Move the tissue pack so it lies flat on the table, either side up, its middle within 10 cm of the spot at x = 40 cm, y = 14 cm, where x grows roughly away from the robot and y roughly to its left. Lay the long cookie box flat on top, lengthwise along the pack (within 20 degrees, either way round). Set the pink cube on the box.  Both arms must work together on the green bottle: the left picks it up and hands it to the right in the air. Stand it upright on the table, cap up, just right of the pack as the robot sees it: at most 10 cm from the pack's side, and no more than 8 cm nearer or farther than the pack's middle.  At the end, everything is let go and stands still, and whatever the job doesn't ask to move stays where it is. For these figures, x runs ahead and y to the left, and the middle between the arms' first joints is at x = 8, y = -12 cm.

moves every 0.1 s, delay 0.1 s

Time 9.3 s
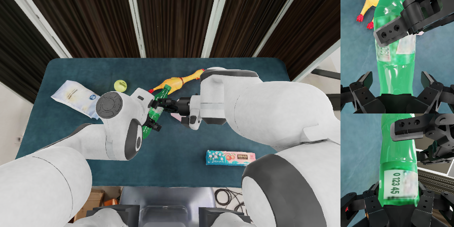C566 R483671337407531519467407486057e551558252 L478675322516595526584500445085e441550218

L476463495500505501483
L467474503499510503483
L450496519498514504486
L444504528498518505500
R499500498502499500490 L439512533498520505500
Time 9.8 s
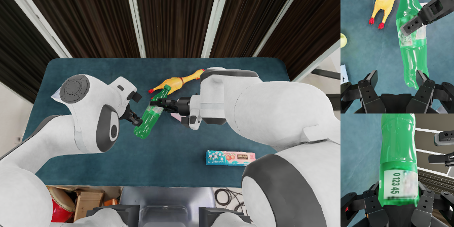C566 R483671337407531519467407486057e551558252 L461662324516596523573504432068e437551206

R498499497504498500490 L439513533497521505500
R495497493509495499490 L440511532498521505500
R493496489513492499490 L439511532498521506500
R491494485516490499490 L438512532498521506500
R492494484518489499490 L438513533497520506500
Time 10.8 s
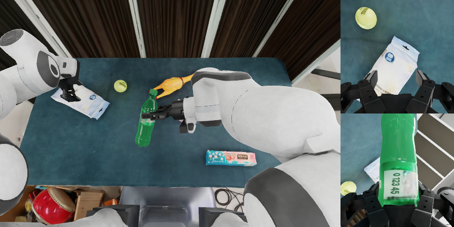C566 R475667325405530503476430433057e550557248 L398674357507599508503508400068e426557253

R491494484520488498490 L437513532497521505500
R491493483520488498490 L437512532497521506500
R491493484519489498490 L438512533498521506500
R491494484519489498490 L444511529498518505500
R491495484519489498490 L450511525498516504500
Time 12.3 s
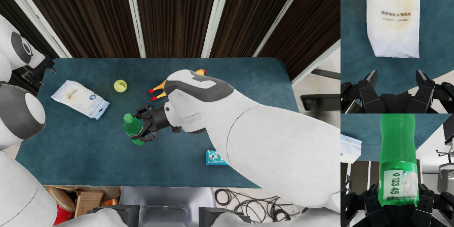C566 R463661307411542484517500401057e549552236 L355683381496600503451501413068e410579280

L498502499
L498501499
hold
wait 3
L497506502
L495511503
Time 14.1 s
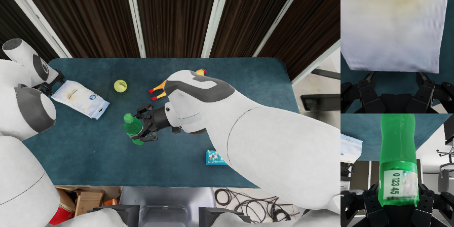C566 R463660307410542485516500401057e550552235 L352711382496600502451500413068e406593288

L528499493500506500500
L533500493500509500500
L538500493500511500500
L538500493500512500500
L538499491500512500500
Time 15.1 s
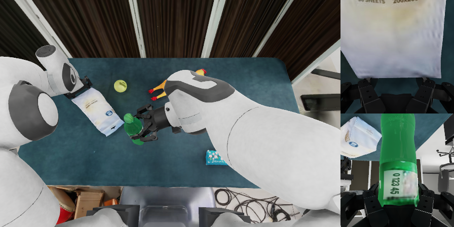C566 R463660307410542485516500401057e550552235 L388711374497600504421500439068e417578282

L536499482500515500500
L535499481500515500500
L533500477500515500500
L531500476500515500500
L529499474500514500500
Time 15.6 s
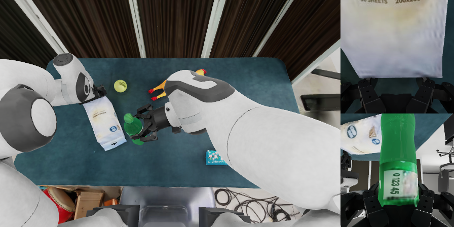C566 R463660307410542485516500401057e550552235 L407711364498600505407500464068e422572276

L528499471500513500500
L524499469500512500500
L522500469500511500500
L517500471500509500500
L514499475500507500500
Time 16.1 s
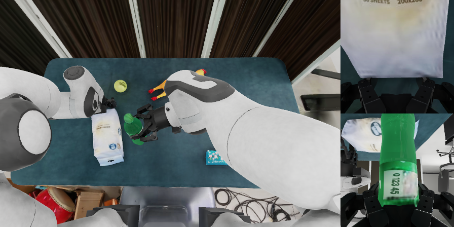C566 R463660307410542485516500401057e550552235 L420711349499600505401500486068e425565269

L509499483500505500500
L505499489500503500500
L501500496
L500500498
hold
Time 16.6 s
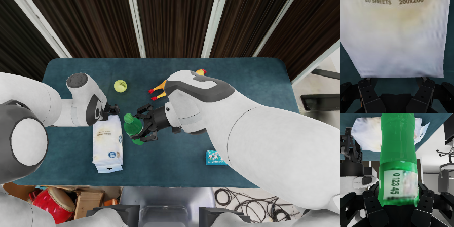C566 R463660307410542485516500401057e550552235 L423711343500600505400500492068e426563265

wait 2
L499496502
L499491504
L498480508
L498472511
L493463510500500499517
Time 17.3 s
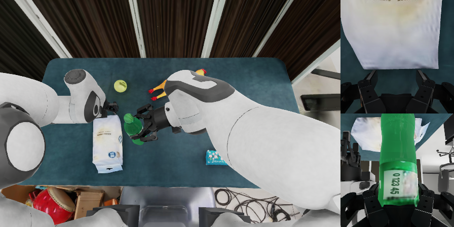C566 R463660307410542485516500401057e550552235 L423706346499600505400500493068e426561262

L488460507500500499517
L481460498499497498514
L479461493497494497505
L480469482495486494500
L480475474494479491500
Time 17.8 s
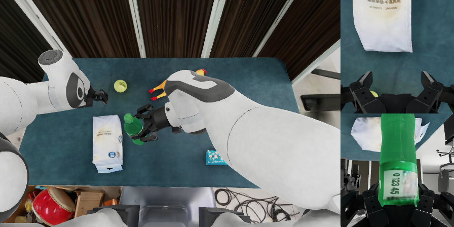C566 R463660307410542485516500401057e550552235 L415687347501600504401502488085e428555251

L480481468493475489500
L480482467493473488500
L481481467492473488500
L482481467493473488500
L482481467493473489500
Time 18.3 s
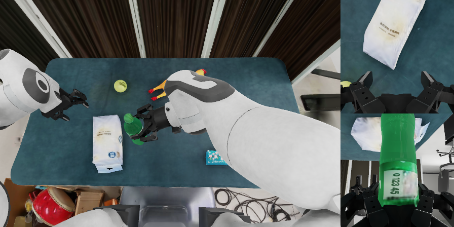C566 R463660307410542485516500401057e550552235 L403675330522597496422515439085e427552238

L481481467493473489500
L481482467492473488500
L481481468493472488500
L481481469493473488500
L482480469493473489500
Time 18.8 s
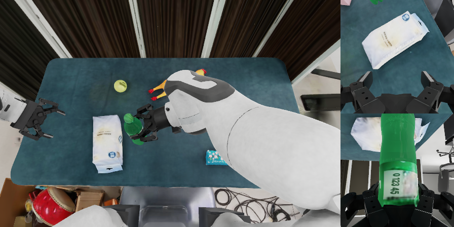C566 R463660307410542485516500401057e550552235 L392666312543590499466515407085e427550229

L481480469493473488500
L480480469493473489500
L483483472494476490500
L485485477495479491500
L492490486496486493500
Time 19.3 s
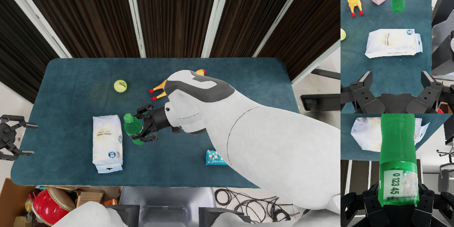C566 R463660307410542485516500401057e550552235 L381657296557581513516504401085e428550222

L495493492498492496500
L499496499499497499500
L500498501
hold
hold
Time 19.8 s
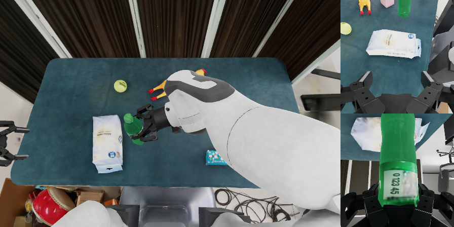C566 R463661307410542485516500401057e549553236 L379654293559579516526500404085e428550220

hold
R499505500
R498510500
R495523500
R492532501
R490536501
R491535501
R494526502
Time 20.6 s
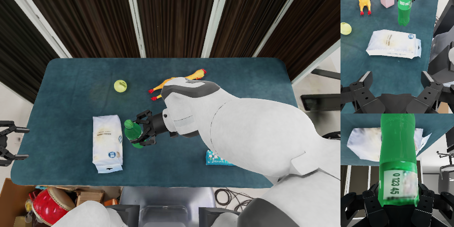C566 R461672306410542485516500401057e546556244 L379654293559579516527500404085e428550220

R496520502
R498512502
R499509501
R499506501
R499504501
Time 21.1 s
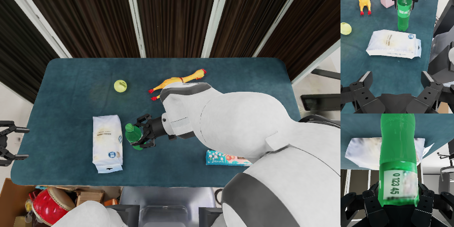C566 R460681307410542485516500401057e543559252 L379654293559579516527500404085e428550220

R499503501
R499503500
R499502500
R499502501
R499502501
R499502501
R499502501
R499502500
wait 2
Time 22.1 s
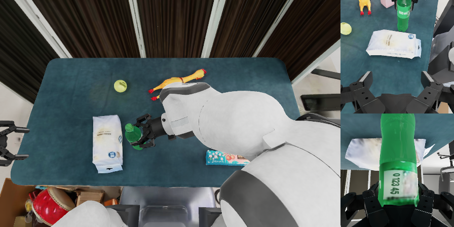C566 R459682307410542485516500401057e543560253 L379654293559579516527500404085e428550220

hold
R501501500500500500528
R501501500500500500528
R501501500500500500528
R501500500500500500521
R507496502500500500512
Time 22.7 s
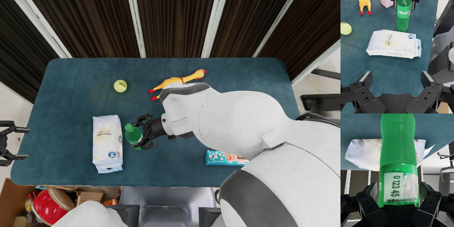C566 R459683307410542485516500401078e543560252 L379654293559579516527500404085e428550220

R514493503
R532484504
R544479505
R555481502500500495500
R557488498500501491500
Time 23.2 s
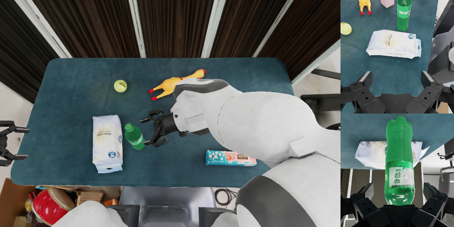C566 R473677309411543486515500401085e548556247 L379654293559579516527500404085e428550220

R559498489500501484500
R563505486500502481500
R566510483500503477500
R566511482500503476500
R567512481500503475500
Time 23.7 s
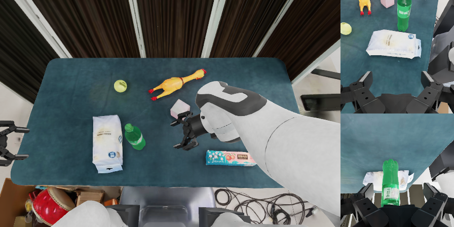C566 R506679304428569490510496401085e556551228 L379654293559579516527500404085e428550220

R567512481500504476500
R568512481500504476500
R567511482500503476500
R567511482500503475500
R568512483500504475500
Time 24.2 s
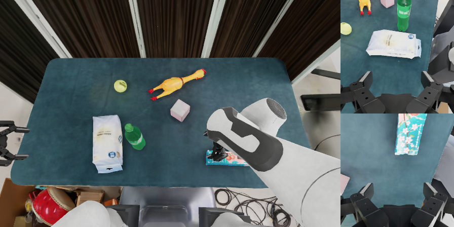C566 R537685296460591493502494400085e558550211 L379654293559579516527500404085e428550220

R561511483500503478500
R554509486500503480500
R536506491500502486500
R523504494500501491500
R508501498500501497500
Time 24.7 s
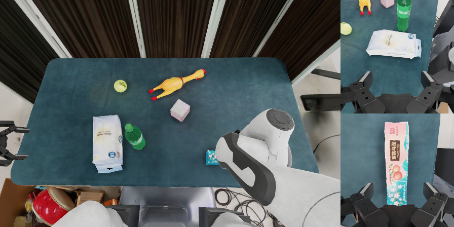C566 R566690288495600494495494400085e553550205 L379654293559579516527500404085e428550220

R505499499
hold
hold
hold
hold
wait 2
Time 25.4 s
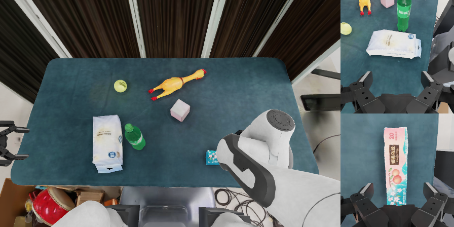C566 R567690288497600494494494400085e552551205 L379654293559579516527500404085e428550220

hold
hold
R500506500
R500511501
R500524502
R500532504
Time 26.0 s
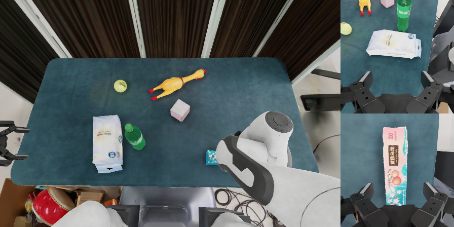C566 R567693288497600494494494400085e553550209 L379654293559579516527500404085e428550220

R500536503
R501534503
R501528502
R500525501
R500517501
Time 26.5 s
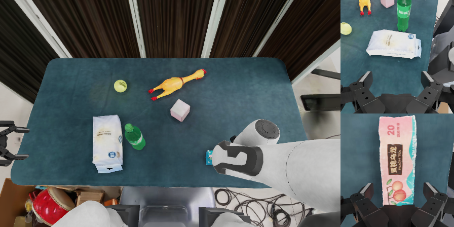C566 R568708288497600494494494400085e559551231 L379654293559579516527500404085e428550220

R500511501
R500505501501500499460
R500502501500500499460
R500502500500500500460
R501501500500500500460
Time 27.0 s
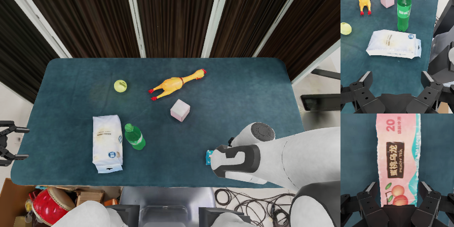C566 R567713288498600495494494400067e561553238 L379654293559579516527500404085e428550220

R501501501500500500460
R500501500500500500460
R500502500500500500460
R500502500500500501460
R500502500500500501460
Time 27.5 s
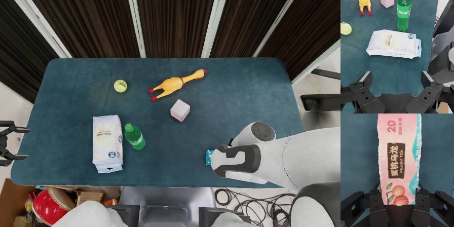C566 R567713288498600495494495400044e561552238 L379654293559579516527500404085e428550220

hold
R500502500
R500502500
R500502500
R500502500
R500502500
R499492500
R497483500
R493459501
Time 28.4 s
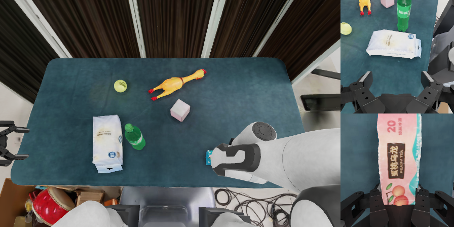C566 R567711288497600495494494400044e560552233 L379654293559579516527500404085e428550220

R489443500
R478438501500495500490
R469444502499490500490
R454458506498483501490
R446463509498479502490
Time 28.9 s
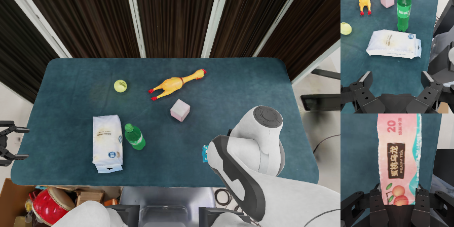C566 R557684289499600494506494400044e551552199 L379654293559579516527500404085e428550220

R439469509499477502490
R438469509499475502490
R438469509498475502490
R437469510498475502490
R437471511498475502490
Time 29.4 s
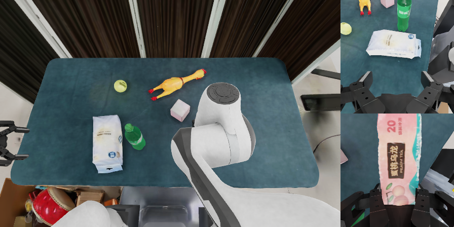C566 R530668294500600493545493411044e554553194 L379654293559579516527500404085e428550220

R438470511498475501490
R439469511498475501490
R438469512498474501490
R438470511498474501490
R438470511498475500490
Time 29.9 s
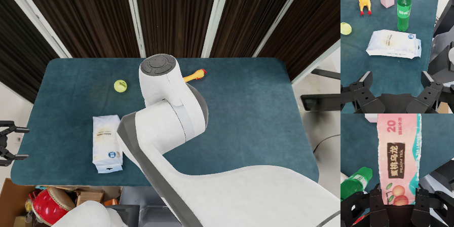C566 R494651300502600491584493446044e552550208 L379654293559579516527500404085e428550220

R438471511498475501490
R438473511498475501490
R438485511498477501490
R438496510498479500490
R437514509498481500490
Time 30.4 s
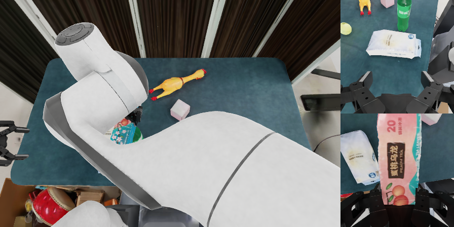C566 R463639305505599491599494489044e544552229 L379654293559579516527500404085e428550220

R438523509499482500490
R446536507499486500490
R454543504499490500490
R470555500499494500490
R478561497500497501490
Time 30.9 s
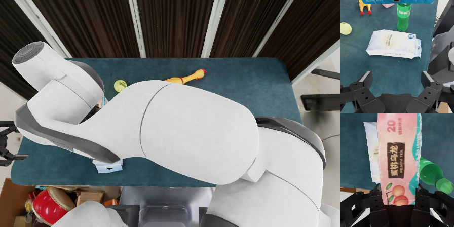C566 R438653308508599491599494514044e531562250 L379654293559579516527500404085e428550220

R488560496
R490555496
R493536497
R494523498
R498508500
